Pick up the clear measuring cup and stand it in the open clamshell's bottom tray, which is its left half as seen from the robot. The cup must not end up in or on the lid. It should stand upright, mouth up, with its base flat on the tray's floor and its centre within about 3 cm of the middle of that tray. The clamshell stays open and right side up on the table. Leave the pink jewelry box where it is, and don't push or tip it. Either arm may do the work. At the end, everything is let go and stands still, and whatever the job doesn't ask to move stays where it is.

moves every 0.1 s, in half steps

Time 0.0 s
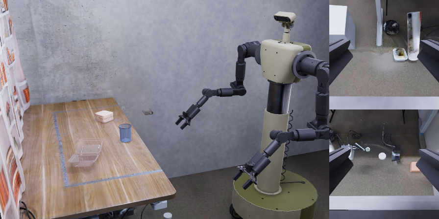C521 R520749815432568473464501593080e644692865 L591749623431567473464500593078e719692667 E500532

L497488497 B500500502
R503502497 L493474489
R503502497 L484448481499498502500
L476426472
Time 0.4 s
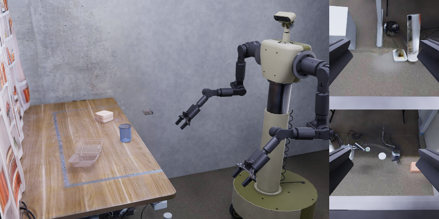C521 R520749815432568473464501593079e644692865 L589742621431568473463500593078e716692665 E500532

L468404467499496502500
L463390463499494502500
L459382461499496504500
L461382462499496504500
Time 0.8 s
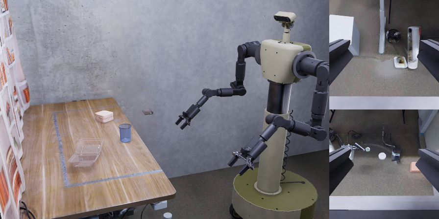C521 R520749815432568473464501593079e644692865 L582721614432567470460500592078e704689658 E500532

L461382462
L461380462499496504500
L461380462499496504500
L461382462499496504500
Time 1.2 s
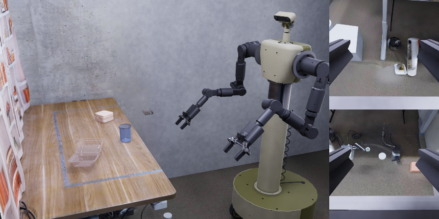C521 R520749815432568473464501593079e644692865 L574700609431566469458499591078e689684650 E500532

L466394466499496504500
L473410471
L482438480499498502500
L488460485e468480501
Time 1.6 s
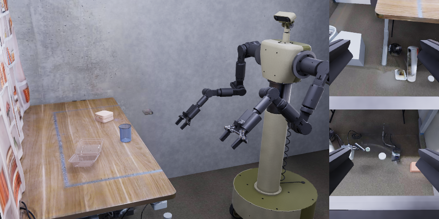C521 R520749815432568473464501593079e644692865 L568681603431564467456500590078e677675644 E500532

L496482492e483492506
L499490497
L501498496
L501498496
L501496498
hold
B505500496
B510500493
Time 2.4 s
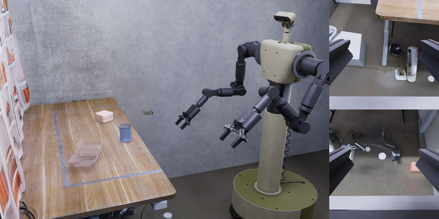C521 R520749815432568473464501593079e644692865 L567680602431564467456499590078e674674645 E500532

B515500489
B518500489
B519501486
B519501486
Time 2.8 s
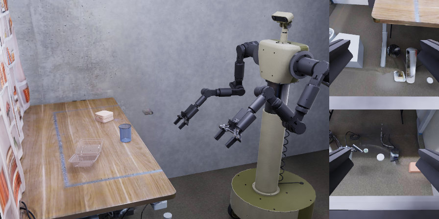C521 R516749817431568475466501594079e642692865 L560680603430564468458499591078e668674644 E500532

B519501486
B519501486
B519501486
B519501485
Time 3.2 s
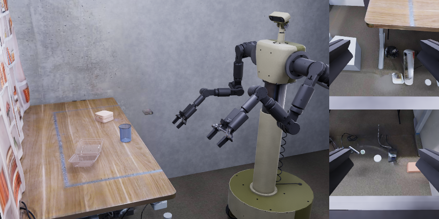C521 R513749820431568477469501595079e640692864 L551680605430564470460499592078e660674643 E500532

B519501485
B519501486
B519501486
B519501486
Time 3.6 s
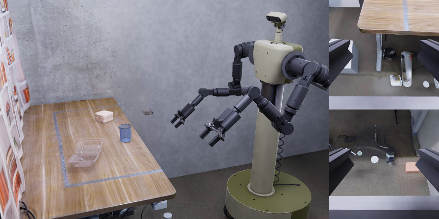C521 R510749823430568479471501596079e638692864 L542680607429564472463499593078e652674642 E500532

B519500485
B519500485
B519500486
B519500486
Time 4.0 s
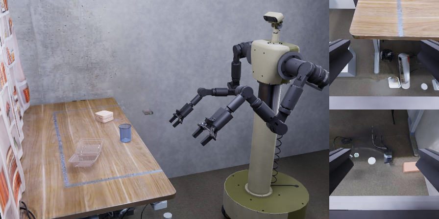C521 R507749827429568480474501597079e636692863 L533680610428564474465499594078e644674641 E500532

B519500486
B519500486
B519500485
B519500485
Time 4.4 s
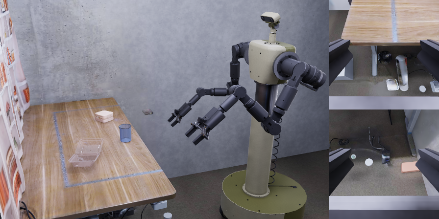C521 R504749829429568482476501597079e634692863 L525680612427564475468499595078e637674641 E500532

B519500486
B519500486
B519500486
B519500486
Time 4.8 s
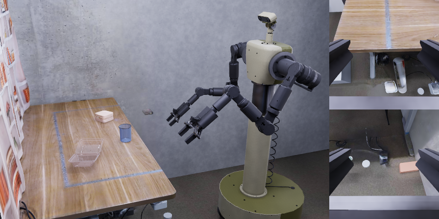C521 R501749833428568484479501598079e632692863 L515680615427564478470499596078e628674641 E500532

B519499485
B519499485
B520499486
B520500486
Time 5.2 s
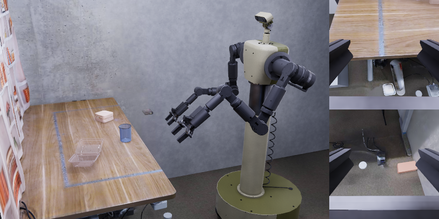C521 R498749837428568486482501598079e630692863 L506680619426564480473499596078e619674641 E500532

B520500486
B519500485
B519500485
B519500485
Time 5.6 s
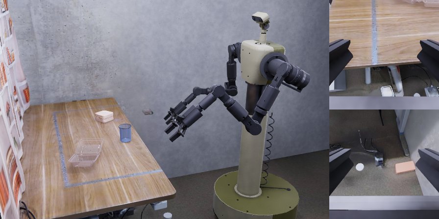C521 R495749840428568488484501599079e628692863 L498680622426564481475499597078e612674641 E500532

B519500486
B519500486
B519500486
B519500486
